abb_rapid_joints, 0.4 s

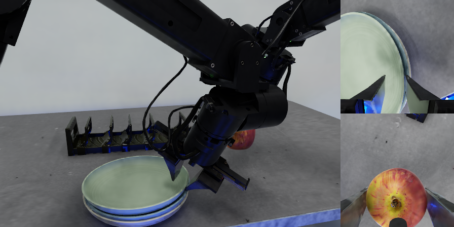R joints 22 80 56 -41 1 3, 301 -181 105, 38 14 -91, 34 -94 0, 68. L joints -73 115 86 -64 -32 -35, 186 -21 64, 48 19 -86, -52 -72 -45, 24. Camera -213 88 314, 93 -21 -29, -22 -98 0
T_ROB_R: MoveAbsJ [22.4,79.9,56.1,-41.1,1.3,2.5], vmax, fine, tool0;
T_ROB_R: g_MoveTo 68.4;
T_ROB_L: MoveAbsJ [-73.4,115.0,85.6,-64.1,-32.2,-35.3], vmax, fine, tool0;
T_ROB_L: g_MoveTo 23.6;

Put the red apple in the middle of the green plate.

T_ROB_R: g_MoveTo 53.3;
T_ROB_L: MoveAbsJ [-74.0,115.3,88.4,-66.9,-31.5,-36.0], vmax, fine, tool0;
T_ROB_L: g_MoveTo 26.1;
